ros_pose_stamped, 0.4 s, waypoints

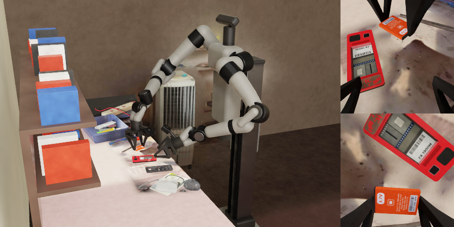R 480 56 43, -5 9 -99, 91 42 0, 52. L 396 103 24, 78 -41 -47, -47 -88 -2, 89. Camera 912 1700 830, -32 -88 -34, -94 34 0
right_pose: {position: {x: 0.4803, y: 0.0564, z: 0.0430}, orientation: {x: -0.539, y: -0.841, z: -0.027, w: 0.044}}
right_gripper: {position: 0.0516}
left_pose: {position: {x: 0.3961, y: 0.1030, z: 0.0235}, orientation: {x: 0.830, y: -0.211, z: 0.503, w: 0.118}}
left_gripper: {position: 0.0895}

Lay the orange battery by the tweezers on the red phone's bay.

right_pose: {position: {x: 0.4693, y: 0.0995, z: 0.0450}, orientation: {x: -0.490, y: -0.870, z: -0.025, w: 0.044}}
right_gripper: {position: 0.0402}
left_pose: {position: {x: 0.3911, y: 0.1048, z: 0.0148}, orientation: {x: 0.837, y: -0.210, z: 0.492, w: 0.121}}
left_gripper: {position: 0.0893}
